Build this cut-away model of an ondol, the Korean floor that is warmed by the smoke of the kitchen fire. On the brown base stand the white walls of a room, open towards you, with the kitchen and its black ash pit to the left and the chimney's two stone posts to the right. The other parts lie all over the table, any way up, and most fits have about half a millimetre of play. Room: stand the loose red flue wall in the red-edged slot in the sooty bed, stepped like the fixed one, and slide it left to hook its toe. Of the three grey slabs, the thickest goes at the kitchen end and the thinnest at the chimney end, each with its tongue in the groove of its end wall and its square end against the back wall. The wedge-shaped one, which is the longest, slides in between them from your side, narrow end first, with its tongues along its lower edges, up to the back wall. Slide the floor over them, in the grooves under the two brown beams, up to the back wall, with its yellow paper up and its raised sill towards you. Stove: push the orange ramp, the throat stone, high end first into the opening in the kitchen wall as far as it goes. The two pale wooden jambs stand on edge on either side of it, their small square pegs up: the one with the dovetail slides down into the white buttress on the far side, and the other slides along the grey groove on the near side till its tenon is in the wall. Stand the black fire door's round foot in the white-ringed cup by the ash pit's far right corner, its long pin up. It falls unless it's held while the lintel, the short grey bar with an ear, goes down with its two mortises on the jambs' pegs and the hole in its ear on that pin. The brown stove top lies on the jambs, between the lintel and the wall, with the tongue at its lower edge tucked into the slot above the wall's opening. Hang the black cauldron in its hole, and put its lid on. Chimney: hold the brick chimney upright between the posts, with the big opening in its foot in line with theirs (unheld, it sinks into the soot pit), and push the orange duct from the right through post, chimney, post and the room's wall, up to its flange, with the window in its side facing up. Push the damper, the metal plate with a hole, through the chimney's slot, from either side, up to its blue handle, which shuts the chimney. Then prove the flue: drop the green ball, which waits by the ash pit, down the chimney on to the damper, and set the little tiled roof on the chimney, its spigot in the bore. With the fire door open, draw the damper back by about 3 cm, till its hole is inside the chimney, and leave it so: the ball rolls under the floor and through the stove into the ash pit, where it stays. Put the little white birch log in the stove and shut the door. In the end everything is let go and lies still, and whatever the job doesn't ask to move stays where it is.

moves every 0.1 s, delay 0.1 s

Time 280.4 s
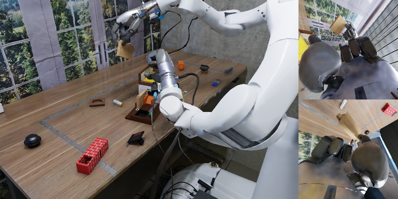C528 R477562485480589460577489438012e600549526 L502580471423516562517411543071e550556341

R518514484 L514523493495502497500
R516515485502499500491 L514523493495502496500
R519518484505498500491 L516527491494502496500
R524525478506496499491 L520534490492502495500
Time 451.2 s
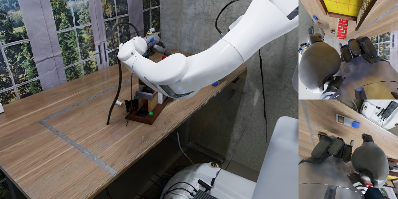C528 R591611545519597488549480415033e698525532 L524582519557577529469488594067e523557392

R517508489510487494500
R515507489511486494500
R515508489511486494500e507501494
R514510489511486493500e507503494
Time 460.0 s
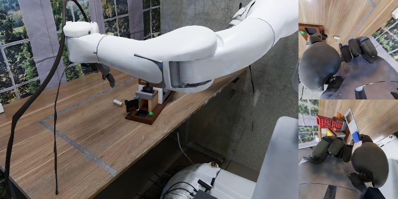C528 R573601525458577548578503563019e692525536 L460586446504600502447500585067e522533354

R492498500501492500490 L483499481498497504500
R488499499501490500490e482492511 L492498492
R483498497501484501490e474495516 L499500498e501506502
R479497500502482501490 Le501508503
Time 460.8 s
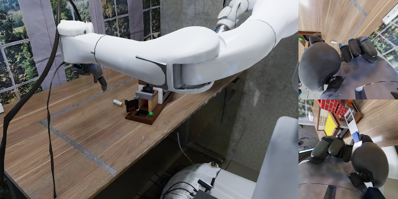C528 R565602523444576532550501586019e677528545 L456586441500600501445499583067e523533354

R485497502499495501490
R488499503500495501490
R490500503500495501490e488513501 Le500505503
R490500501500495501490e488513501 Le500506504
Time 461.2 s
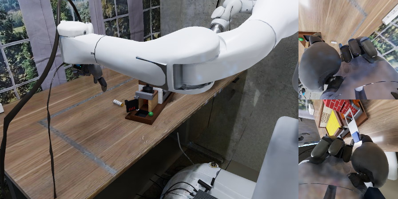C528 R561602524441576527543501590019e671535546 L456586441500600500445500583067e523534354

R490500500500495501490
R493499501
R496499501
R497499500
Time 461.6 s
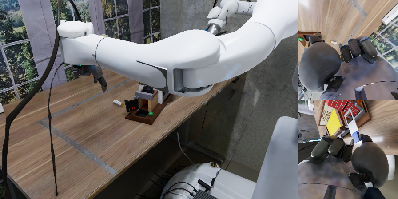C528 R558602524440576525539501592019e668538547 L456586441500600501445499583067e523535354

R498500500
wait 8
R498499501
R496499503499500500490
R496500503
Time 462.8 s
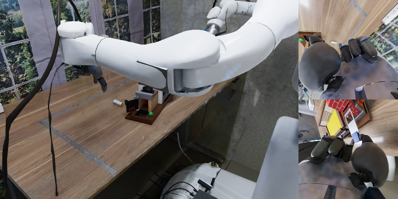C528 R557601525439576524539502592019e667538547 L456586441500600501445499583067e523535354

R496500503499499499490
R495500502
R493499503
R496500502
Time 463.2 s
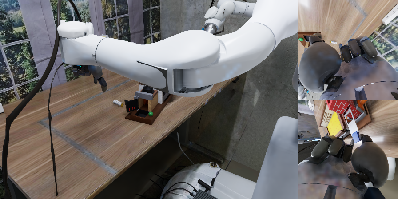C528 R555601526439576523538503592019e664539548 L456586441500600501445499583067e523535354

R497500502e497494503
R495500502e496494503
R496500503
R498500501
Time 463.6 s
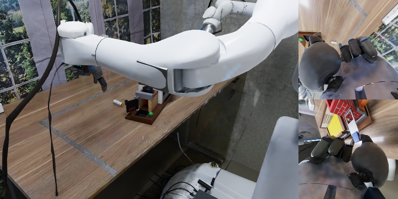C528 R553601527440576523538503592019e662538548 L456586441500600501445499583067e523535354

hold
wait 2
R498500501
R496500503
R495500503
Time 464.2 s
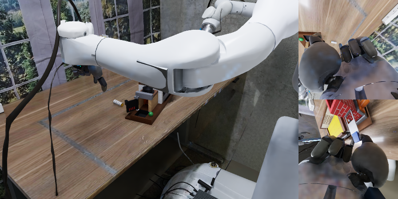C528 R552602527440576523538503592019e661538549 L456586441500600501445499583067e523535354

R495500503
R494500503
R492500504e492495504
R492500503e492493504
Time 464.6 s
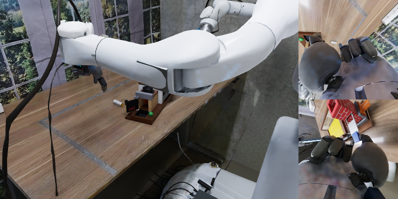C528 R550602528440576523538503592019e659539549 L456586441500600501445499583067e523535354

R493499505
R495499504
R494500503
R494500503
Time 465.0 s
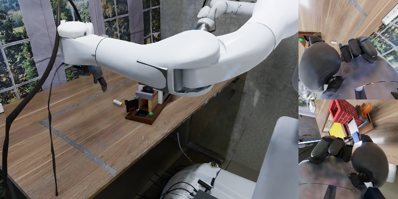C528 R547601530439576523538503592019e656538550 L456586441500600501445499583067e523535354

R495500502
R497500501e498494503
Re500493502
hold
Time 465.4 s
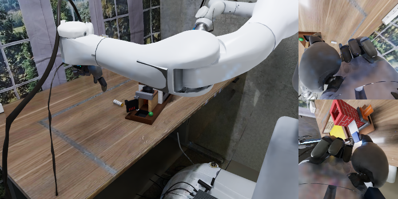C528 R545602530439576523538503592019e654537550 L456586441500600501445499583067e523535354

hold
hold
hold
hold
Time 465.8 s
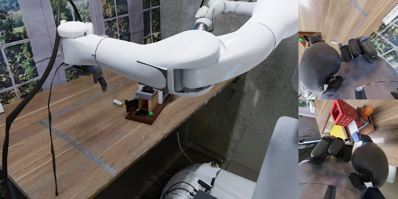C528 R545602530440576523538503592019e654537551 L456586441500600501445499583067e523535354

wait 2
R496500502
R491500504
R488500505
R488500505
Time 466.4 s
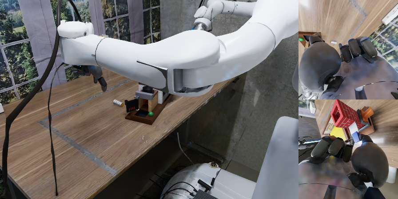C528 R543602532440576523538503592019e652537551 L456586441500600501445499583067e523535354

R493500503
R494500502e495494503
R494501503e494493503
R493500505
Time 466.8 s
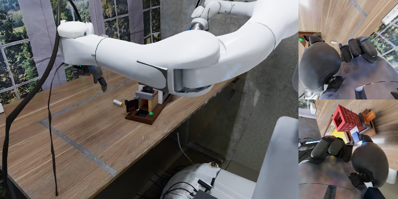C528 R540602533440576523539503592019e649536551 L456586441500600501445499583067e523535354

R493500503
R492500503
R492501503
R494501502
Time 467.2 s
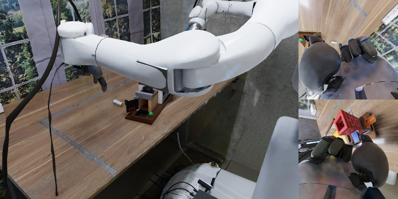C528 R537602534440576523538503592019e646536552 L456586441500600501445499583067e523535354

R497500501e498494502
R498500502e500494502
R498500502
R498500501
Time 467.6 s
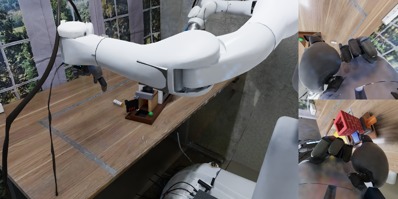C528 R537602534440577522538503592019e645535552 L456586441500600501445499583067e523535354

R498500501
R498500502
R498500501
R498500501
R498500502
R498500502
R498500501
R498500501
R498500502
R499500501
R499499500500501500490
R499499500500501500520
R499500500500500500520
R499500500500500500512
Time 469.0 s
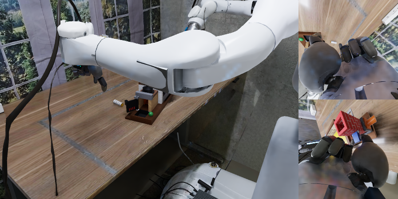C528 R537601534440577523539503592033e645534552 L456586441500600501445499583067e523535354

hold
hold
hold
hold
hold
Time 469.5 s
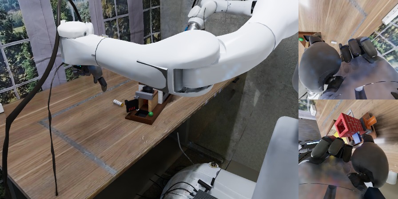C528 R536601534440577523539503592035e645534552 L456586441500600501445499583067e524535353

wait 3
R502498499 L513507503504497496500
R504496499 L526513507509493492500
R504497499 L524515503506494493500
R506495499 L527517500505494493494
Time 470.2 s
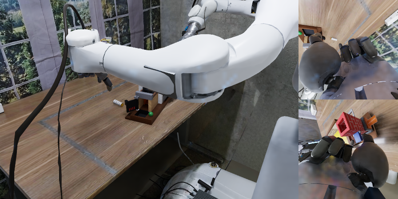C528 R537600534440577523539503592035e646534552 L462589443507599509439497579067e529537349

R509492497 L531513505509492492494e527514479
R507493498 L526513502506495493500e522517486
R509491498e510488503 L528513503507494492490
R512487496e513485503 L529510506509492492490
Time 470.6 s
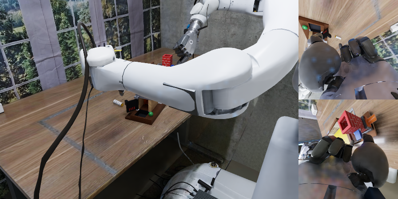C528 R540597532441577522539504592035e649532553 L471593445515597521431495572057e537541342

R509489499 L527511504507495493500
R507486501497505501500 L528513503507494493491
R507482502493512501500 L530511507510492492490
R506486505495510501500 L527511505507494493500
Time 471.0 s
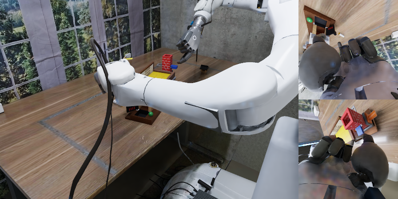C528 R543590531441578523546509588035e654528553 L482597447522591534424494564044e547547337

R505488509495510500500 L527513504507494492493
R504484511493514500500 L529511507510492492492
R503488512496511500500 L525512505508494493500
R502489514496511500500 L524515505507494493500
